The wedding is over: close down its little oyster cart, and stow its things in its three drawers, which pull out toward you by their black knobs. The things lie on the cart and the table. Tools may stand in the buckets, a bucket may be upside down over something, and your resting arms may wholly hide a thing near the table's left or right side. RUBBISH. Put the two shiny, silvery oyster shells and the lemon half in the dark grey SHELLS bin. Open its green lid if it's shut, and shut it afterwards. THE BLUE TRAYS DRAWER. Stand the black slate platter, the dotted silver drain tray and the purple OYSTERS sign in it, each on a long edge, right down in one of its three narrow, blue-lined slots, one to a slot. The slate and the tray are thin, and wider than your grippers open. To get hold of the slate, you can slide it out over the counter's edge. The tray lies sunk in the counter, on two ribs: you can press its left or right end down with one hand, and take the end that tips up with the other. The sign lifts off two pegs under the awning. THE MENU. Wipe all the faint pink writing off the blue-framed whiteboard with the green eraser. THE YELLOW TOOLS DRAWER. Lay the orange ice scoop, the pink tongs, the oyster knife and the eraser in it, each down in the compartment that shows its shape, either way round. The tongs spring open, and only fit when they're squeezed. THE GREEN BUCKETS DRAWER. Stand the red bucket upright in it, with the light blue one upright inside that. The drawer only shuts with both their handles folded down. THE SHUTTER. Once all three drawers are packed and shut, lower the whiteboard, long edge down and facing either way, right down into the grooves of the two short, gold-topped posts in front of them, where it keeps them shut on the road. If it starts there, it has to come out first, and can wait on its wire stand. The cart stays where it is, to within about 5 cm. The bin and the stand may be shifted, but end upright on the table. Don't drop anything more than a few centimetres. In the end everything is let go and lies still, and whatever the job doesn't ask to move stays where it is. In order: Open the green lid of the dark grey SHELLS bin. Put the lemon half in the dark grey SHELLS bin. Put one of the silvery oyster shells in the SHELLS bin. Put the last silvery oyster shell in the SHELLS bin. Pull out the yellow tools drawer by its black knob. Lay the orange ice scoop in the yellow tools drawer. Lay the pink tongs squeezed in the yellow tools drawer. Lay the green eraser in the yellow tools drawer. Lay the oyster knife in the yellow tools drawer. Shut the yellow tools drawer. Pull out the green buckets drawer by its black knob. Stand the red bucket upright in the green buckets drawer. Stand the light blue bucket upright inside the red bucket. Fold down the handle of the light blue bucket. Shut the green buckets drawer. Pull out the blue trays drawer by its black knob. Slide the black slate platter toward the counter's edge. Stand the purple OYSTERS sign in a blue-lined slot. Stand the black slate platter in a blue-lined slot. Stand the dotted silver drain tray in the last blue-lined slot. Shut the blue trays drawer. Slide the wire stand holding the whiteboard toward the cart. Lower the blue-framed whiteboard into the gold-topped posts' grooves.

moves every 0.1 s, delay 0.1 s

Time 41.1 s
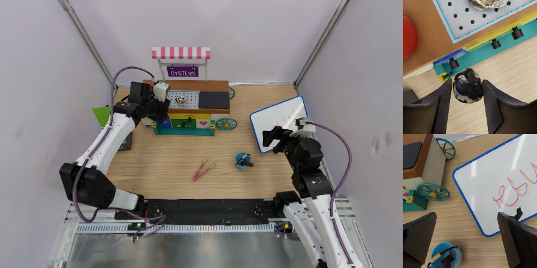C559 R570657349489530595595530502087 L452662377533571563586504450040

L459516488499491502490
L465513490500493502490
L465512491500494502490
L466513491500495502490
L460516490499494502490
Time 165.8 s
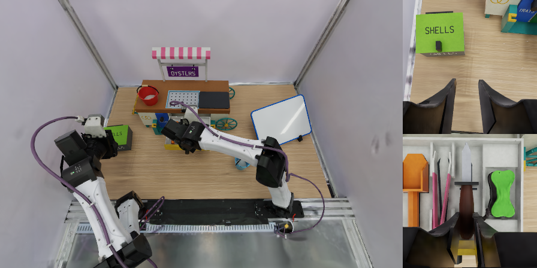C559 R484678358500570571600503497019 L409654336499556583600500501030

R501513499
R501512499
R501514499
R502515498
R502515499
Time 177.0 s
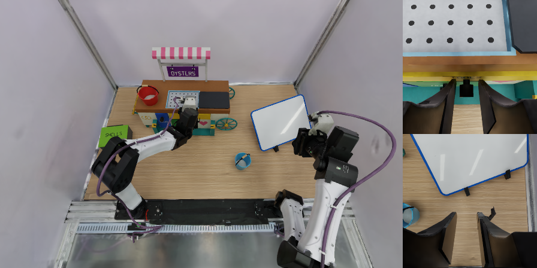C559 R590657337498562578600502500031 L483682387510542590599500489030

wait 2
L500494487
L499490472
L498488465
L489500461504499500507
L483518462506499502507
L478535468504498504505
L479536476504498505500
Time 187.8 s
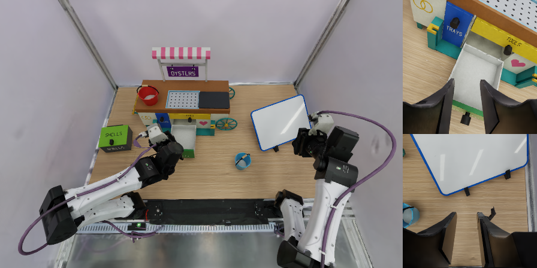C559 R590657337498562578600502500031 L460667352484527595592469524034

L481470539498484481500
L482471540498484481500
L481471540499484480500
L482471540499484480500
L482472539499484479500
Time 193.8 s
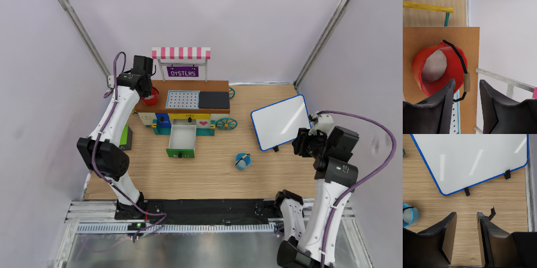C559 R590657337498562578600502500031 L432644404452557567507426567030

L500500500500500500486
L500500500500500500486
L500500500500500500489
L500500500500500500491
L500499500500499500493
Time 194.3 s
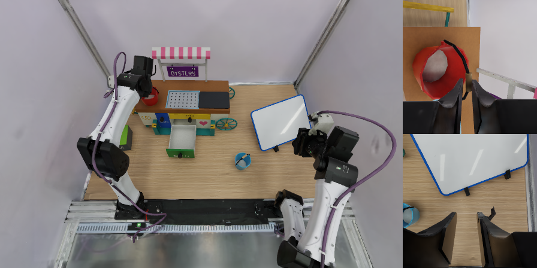C559 R590657337498562578600502500031 L432644404452557567507427568010

L500498500500499500494
L500498500500499500495
L500498500500499500495
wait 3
L499498501
L499487502
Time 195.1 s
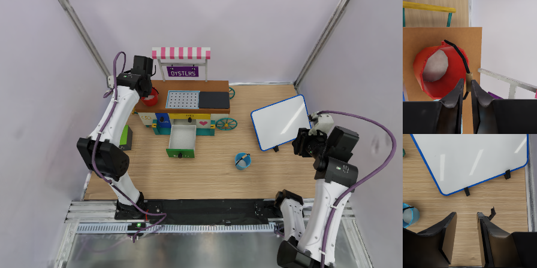C559 R590657337498562578600502500031 L432644403452558566507428569009

L499476503
L500467503
L500467502
L499484499
L499500499496500501492
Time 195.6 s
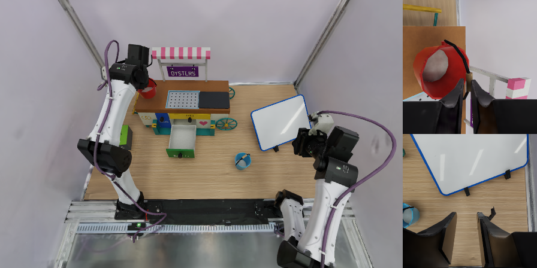C559 R590657337498562578600502500031 L432631404453555569506424565009

L498512498495500501492
L500512500496500501492
L501510503
L501509504
L501508504
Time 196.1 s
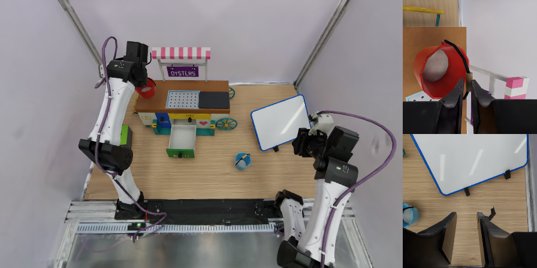C559 R590657337498562578600502500031 L432630403452557567507426567009

L501507504
L501505503
L500503502
hold
hold
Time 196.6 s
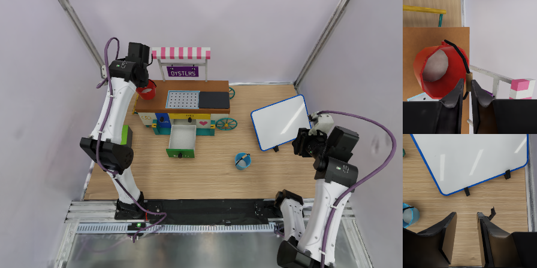C559 R590657337498562578600502500031 L432633403452558566507428569009

L500497501
L500496501
L500497500
L500498500
L500498499
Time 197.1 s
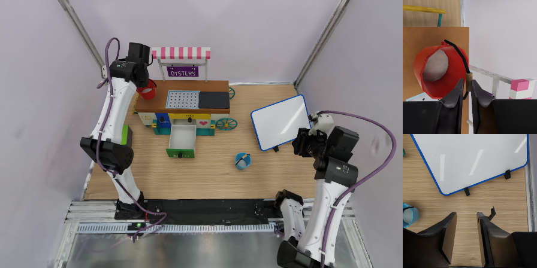C559 R590657337498562578600502500031 L432633404452557566507427568009

L500498499
L499498499
L499498499
L506498490500507500492
L512497481500515500492
L518496472499523500492
L521485468502528499492
L524478470504530499492
L524483473504531499492
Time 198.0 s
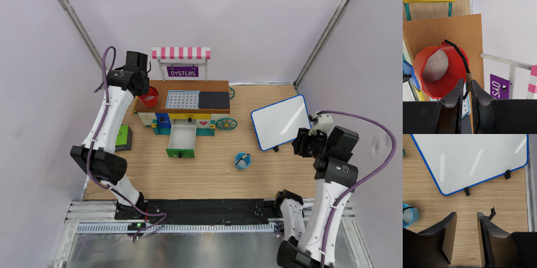C559 R590657337498562578600502500031 L436635394466560572520430568009

L524491477502532500492
L524498478501533500492
L525500479501533500492
L527498479502534500492
L528497479503534500492
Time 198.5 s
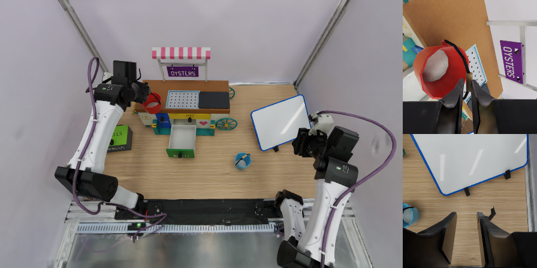C559 R590657337498562578600502500031 L441636386488562578538431561009

L528497479504535500492
L527499480504535500492
L527501480504535500492
L527502481504535500492
L528503481504535499492
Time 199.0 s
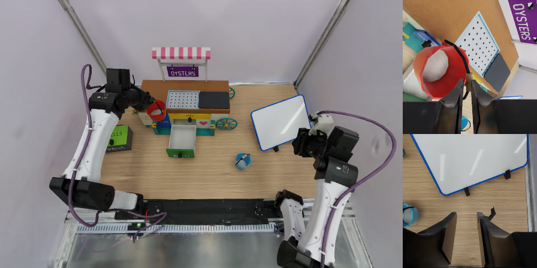C559 R590657337498562578600502500031 L447640378514563576557432546009

L529505481505535499492
L529505481505535498492
L529507481505536498492
L529507482506536497492
L529511484506536497492
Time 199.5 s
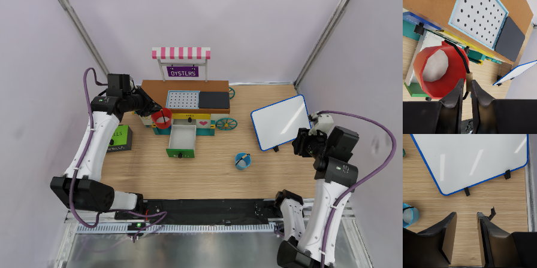C559 R590657337498562578600502500031 L455646372540564566570432523009

L530516485505536497492
L531520487504536496492
L531523489503536496492
L531526489503535495492
L529524489503532495492
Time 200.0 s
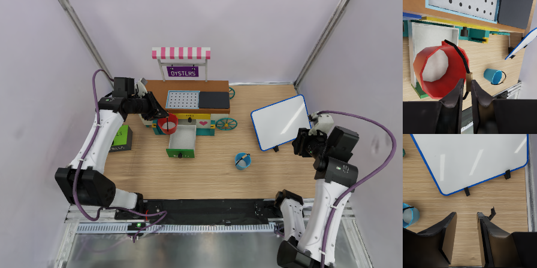C559 R590657337498562578600502500031 L461653369558563552574433500009

L528519489503528494492
L527513489503525494492
L526509490502522493492
L523508490502520493492
L521507490501517493492
